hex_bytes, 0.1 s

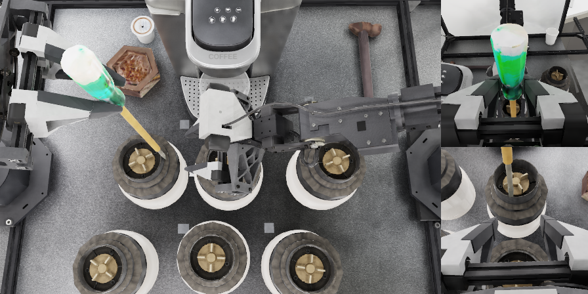R -60 615 166, -79 61 0, 0 0 100, 50. L -114 358 155, 95 30 -1, -1 1 -100, 23. Camera 805, -2 96 27, 100 2 0

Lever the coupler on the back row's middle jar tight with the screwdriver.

7937FC7708167F88004C38177E285B81282B7F1FFF
